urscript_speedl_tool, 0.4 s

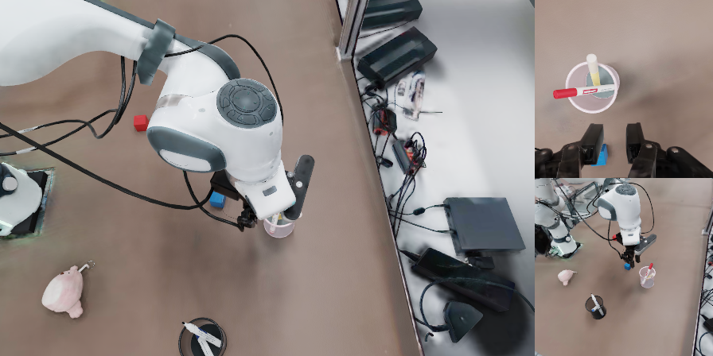R -23 676 270, 0 100 3, -28 3 -96, 24. Camera 863, 0 89 45, 100 0 0

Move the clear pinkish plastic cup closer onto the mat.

speedl(in_tool([0.021, 0.003, 0.030, 0.01, 0.00, 0.04]), a=5)
rq_move(159)
